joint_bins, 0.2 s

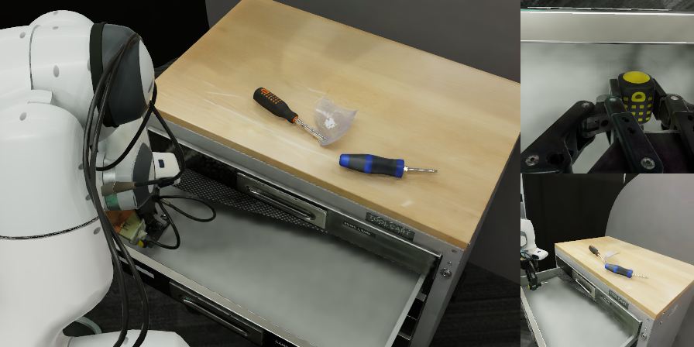R joints 40 32 -4 -134 2 165 33, 399 289 -172, -2 -2 -100, -2 100 -2, 31. Camera -143 -313 889, 57 35 -74, 52 -85 0

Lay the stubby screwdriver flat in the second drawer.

128 133 128 130 129 130 128 1
